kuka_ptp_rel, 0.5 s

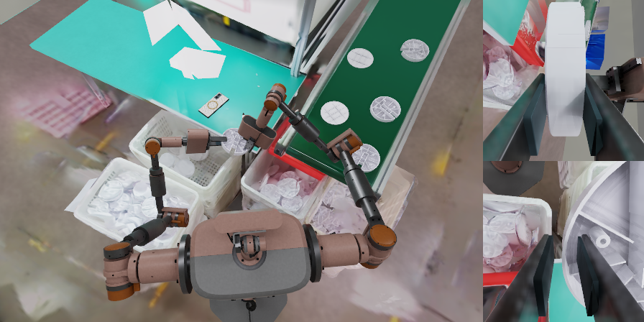R joints -17 89 44 -75 67 112 -85, 474 -45 565, -2 26 -96, 56 80 21, 17. L joints -119 -102 97 -106 -63 94 -47, 508 61 583, 9 -96 -25, 2 -25 97, 22. Camera -122 21 1606, 46 -3 -89, -8 -100 -1

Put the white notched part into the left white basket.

R: PTP_REL {A1 1.45, A2 -10.30, A3 3.49, A4 -9.50, A5 4.65, A6 7.71, A7 5.41}
R: GRIP(16.5)
L: PTP_REL {A1 1.39, A2 7.93, A3 3.32, A4 -2.82, A5 -4.19, A6 -5.16, A7 -3.20}
L: GRIP(0.0)
